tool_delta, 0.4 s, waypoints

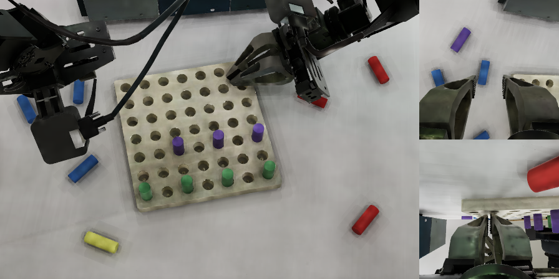R 37 674 403, -82 55 -16, 18 -3 -98, 2. L -175 631 387, 3 91 41, 97 -13 23, 31. Camera 702, 0 91 42, 100 0 0

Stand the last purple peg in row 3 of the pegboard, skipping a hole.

R512505509498504500499 L516483511497508520501
